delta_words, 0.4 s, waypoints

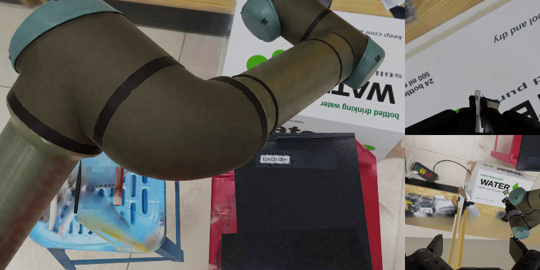R 360 413 224, 1 87 50, -100 1 1, 88. L 123 1007 523, 0 100 -1, 75 0 -66, 8. Camera 1285, -8 95 30, 100 9 0

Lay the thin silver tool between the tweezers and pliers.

L left 143 up 9 near 43 ccw 13 close 7
